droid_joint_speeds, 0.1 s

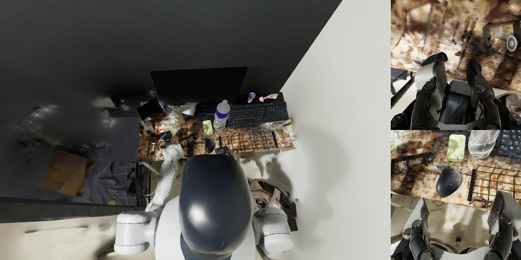R joints -104 -73 69 -128 -89 12 43, 388 -123 161, 84 20 -51, 26 -97 4, 90. L joints 75 -96 -77 -95 99 31 -79, 444 175 64, 40 12 -91, 33 -95 1, 25. Camera 63 23 1266, 39 0 -92, -1 -100 -1

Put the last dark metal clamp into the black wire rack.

[0.71, -0.51, -0.46, 0.64, -0.26, 0.00, 0.77, 0.36, 0.47, 0.46, -0.29, -0.51, -0.50, -0.58, 0.21, 0.78]
